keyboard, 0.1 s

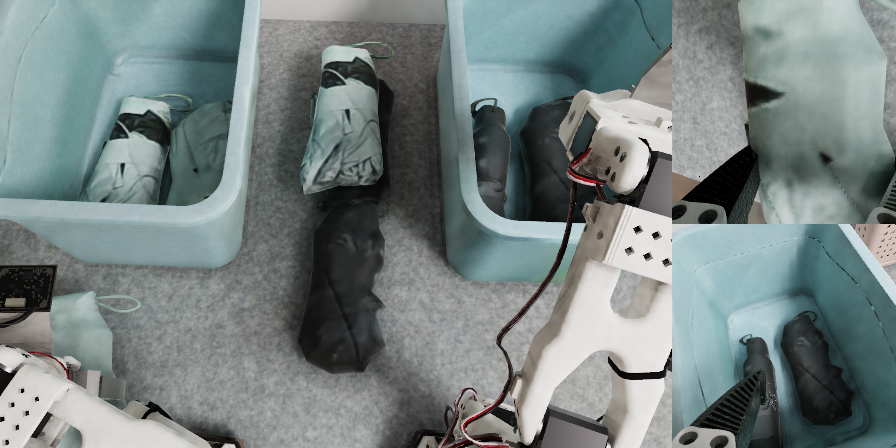R 202 337 228, 23 67 70, 93 6 -36, 84. L -228 488 58, -26 96 12, 96 25 10, 64. Camera 563, 1 92 40, 100 -1 0

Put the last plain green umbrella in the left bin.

L> x24
